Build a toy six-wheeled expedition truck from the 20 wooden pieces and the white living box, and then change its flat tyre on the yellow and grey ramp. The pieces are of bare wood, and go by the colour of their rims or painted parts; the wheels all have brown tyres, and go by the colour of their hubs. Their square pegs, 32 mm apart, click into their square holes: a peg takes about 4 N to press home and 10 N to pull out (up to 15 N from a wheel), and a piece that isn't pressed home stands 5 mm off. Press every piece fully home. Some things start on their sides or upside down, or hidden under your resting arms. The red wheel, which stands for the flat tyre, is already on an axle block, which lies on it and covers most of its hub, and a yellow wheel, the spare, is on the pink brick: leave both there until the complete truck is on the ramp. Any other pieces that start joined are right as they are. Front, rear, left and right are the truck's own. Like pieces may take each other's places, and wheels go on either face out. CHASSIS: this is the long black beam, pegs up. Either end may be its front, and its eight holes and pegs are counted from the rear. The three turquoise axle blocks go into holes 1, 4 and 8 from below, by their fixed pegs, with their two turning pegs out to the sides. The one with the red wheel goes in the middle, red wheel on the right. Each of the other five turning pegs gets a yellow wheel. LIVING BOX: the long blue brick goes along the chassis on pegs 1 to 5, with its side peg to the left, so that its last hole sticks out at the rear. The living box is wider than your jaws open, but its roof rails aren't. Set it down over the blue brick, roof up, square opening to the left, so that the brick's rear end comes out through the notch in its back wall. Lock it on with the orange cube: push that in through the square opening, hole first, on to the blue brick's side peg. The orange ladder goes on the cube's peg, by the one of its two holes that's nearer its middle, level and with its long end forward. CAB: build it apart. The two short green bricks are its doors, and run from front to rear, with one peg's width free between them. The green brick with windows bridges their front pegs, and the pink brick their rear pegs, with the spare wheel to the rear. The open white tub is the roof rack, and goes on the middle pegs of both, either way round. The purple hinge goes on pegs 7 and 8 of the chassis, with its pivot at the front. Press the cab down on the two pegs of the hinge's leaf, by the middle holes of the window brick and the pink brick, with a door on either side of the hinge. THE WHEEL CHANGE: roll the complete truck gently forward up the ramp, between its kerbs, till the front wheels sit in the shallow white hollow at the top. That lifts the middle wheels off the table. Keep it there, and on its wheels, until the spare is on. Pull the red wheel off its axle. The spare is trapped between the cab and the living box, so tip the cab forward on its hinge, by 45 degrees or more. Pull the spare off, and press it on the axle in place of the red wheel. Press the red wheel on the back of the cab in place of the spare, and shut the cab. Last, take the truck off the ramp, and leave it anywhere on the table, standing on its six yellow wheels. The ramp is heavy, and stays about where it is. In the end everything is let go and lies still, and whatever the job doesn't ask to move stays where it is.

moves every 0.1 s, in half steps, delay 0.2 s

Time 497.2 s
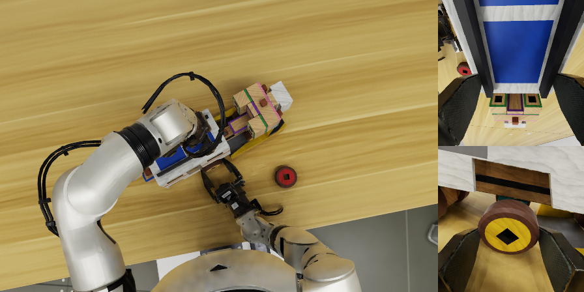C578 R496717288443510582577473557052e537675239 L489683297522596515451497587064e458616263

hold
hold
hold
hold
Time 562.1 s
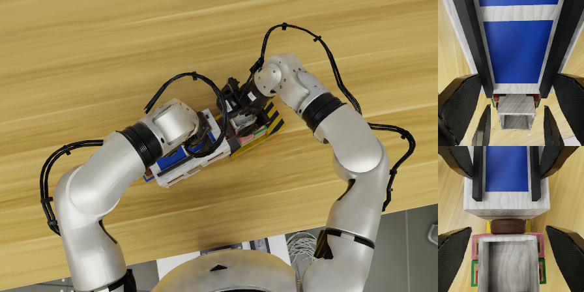C578 R504679305451583474449497586072e552630274 L490683297521597515451497587064e457616262

R535506456490526533500 L455500479500498502490
R531508453489526535500 L452504476499498506490
R529504455491524537500 L450508474496500509490
R531502457493526535500 L446508473496498511490
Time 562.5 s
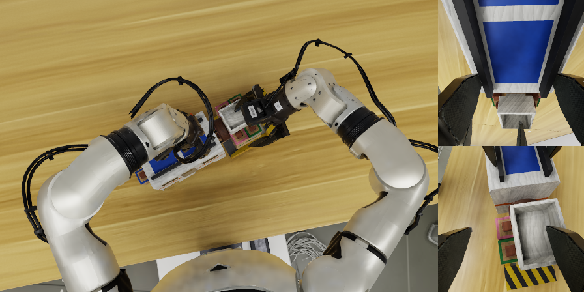C578 R513680298435573479465496594072e564629267 L485682295523596516451497587064e452615261

R539506459492528533500 L448508474496500509490
R543510457490528533500 L448508476496500509490
R536504462493526535500 L450506476498500508490
R535502468494524533500 L457504480
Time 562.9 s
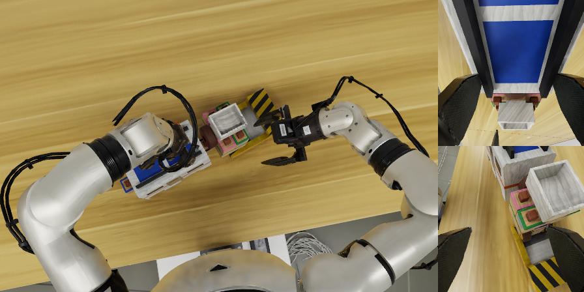C578 R520682292421561487481496598072e573631259 L478683291519597514451497587064e448614259

R525500478495518524500 L468502486
R514498490497510514500 L474500489
R507500497499506506500 L468500488
R505504497 L466500487
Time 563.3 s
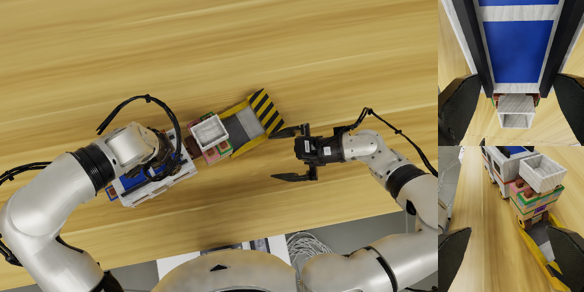C578 R525682286411545497494496600072e577632252 L471684287517598513451497587064e442614255

R505506495 L475500491
R505506495 L479500492
R505506495 L477500494
R503504496 L475500493
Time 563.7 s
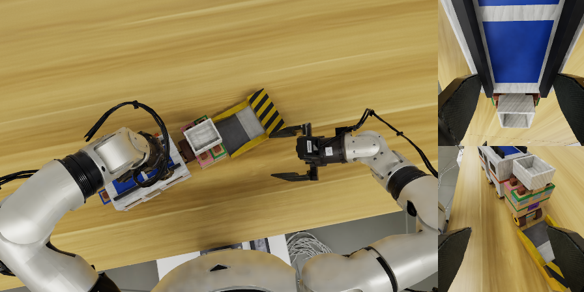C578 R525682286410544497495496600072e578632252 L468684285518597513451497587064e440613253

R502502498 L475500493
L475500491e496488491
L477500494e498486491
L480500496
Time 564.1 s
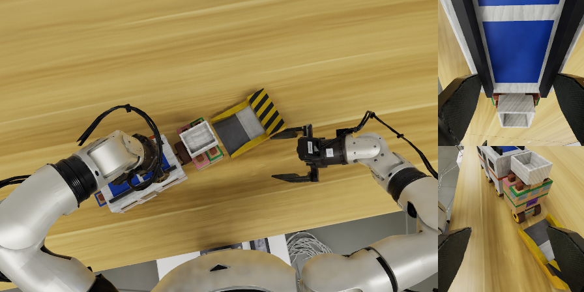C578 R526682286410544498496497600072e578632252 L466684284518597513452497588064e438613252

L486500497
L488500498
L488500498
L490500500
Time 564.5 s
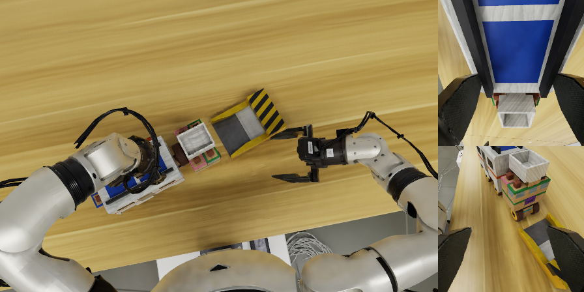C578 R526682286410545498496497600072e578632251 L465684283518597514452496588064e438611251

L490500500
L492500500
L492500500
L494500501
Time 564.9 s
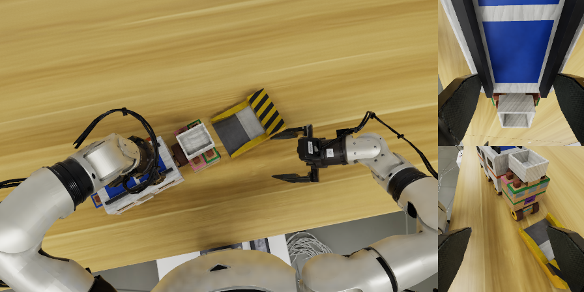C578 R526682286410545498496497600072e578632251 L465684283518597513452497588064e438611251

L494500501
L496500501
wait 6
L500500500498500502517
L500500500498500502517
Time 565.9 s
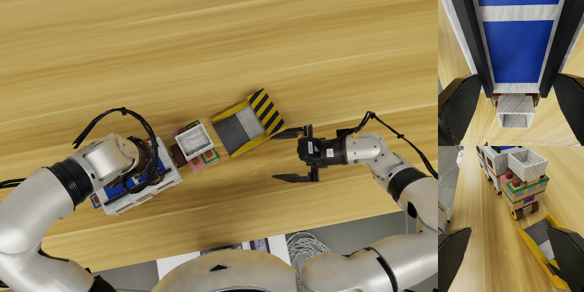C578 R526682286410545498496497600072e578632251 L464684283517598513452497587064e438611251

L502498500500500500514
L506498499
L510498500
L508498500
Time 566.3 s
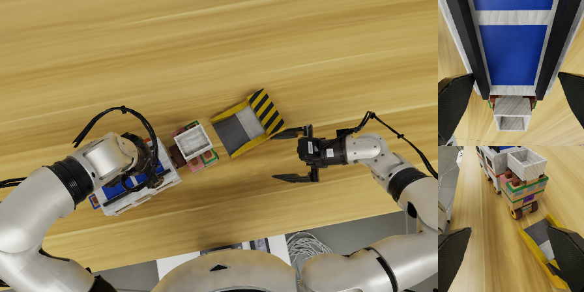C578 R526682286410545498496497600072e578632251 L463684283515598512451496587079e438611251

L508498502
L506498501
L506498501
L504500501
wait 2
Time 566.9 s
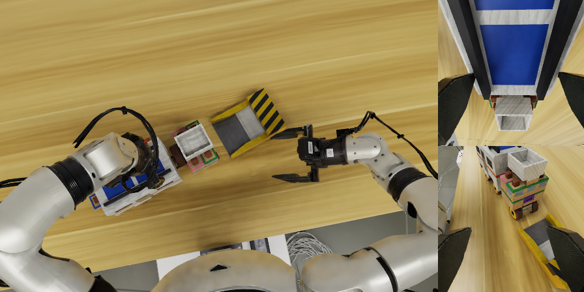C578 R526682286410545498496497600072e578632251 L463684283515598513451496587080e438611251

L500476500
L500454500
L496436501
L492434500
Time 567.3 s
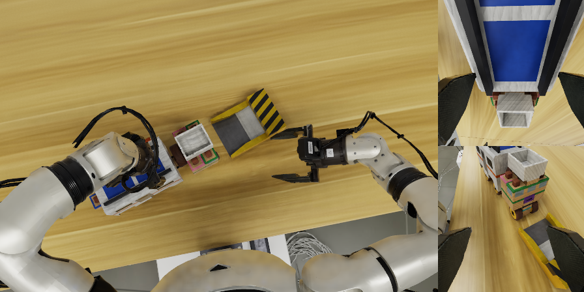C578 R526682286410545498496497600072e578632251 L464681283516598513452496588080e438609250

L475434512
L461434523
L463458523
L477482512
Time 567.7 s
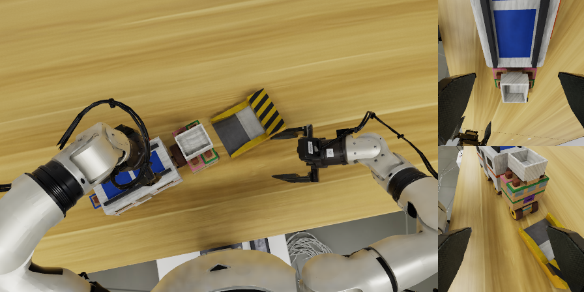C578 R526682286410545498496497600072e578632251 L463670284517598512452498588080e438604247

L489496504
L491498506
L491498506
L493498507
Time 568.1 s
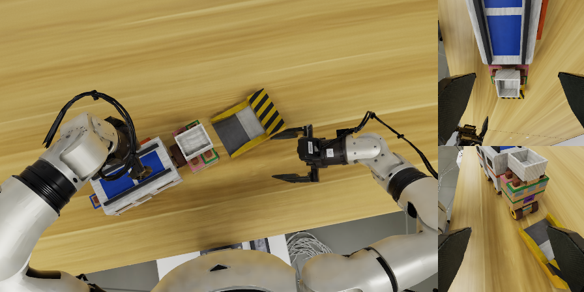C578 R526682286410545498496497600072e578632251 L460666285517598511452498588080e438602245

L495498503
L495498503
L498500502
L498500502
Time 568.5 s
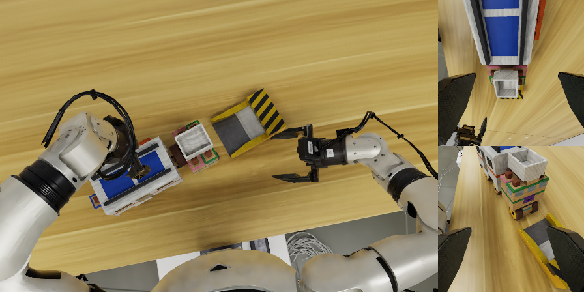C578 R526682286410545498496497600072e578632251 L459666286516598512451497587080e438602245

hold
hold
hold
hold
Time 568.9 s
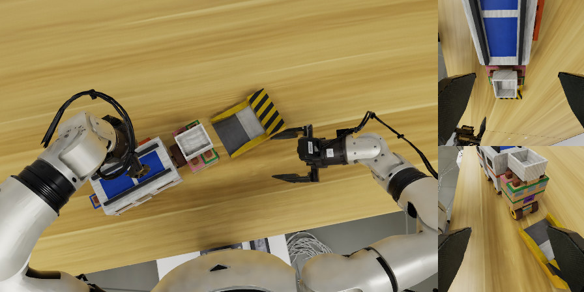C578 R526682286410545498496497600072e578632251 L459666286516598512451497587080e438602245

hold
hold
hold
hold
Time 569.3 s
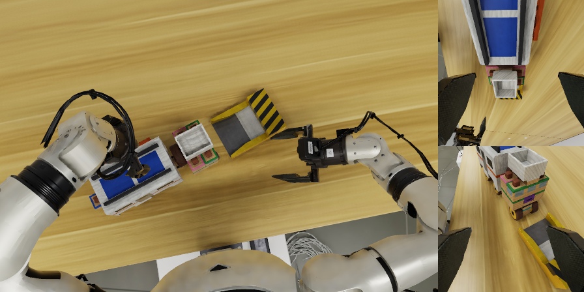C578 R526682286410545498496497600072e578632251 L459666286516598512451497587080e438602245

hold
hold
hold
hold
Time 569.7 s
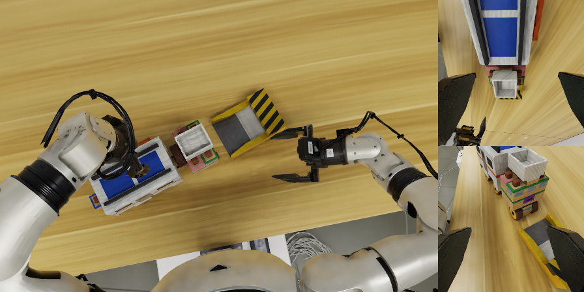C578 R526682286410545498496497600072e578632251 L459666286516598512451497587080e438602245

done
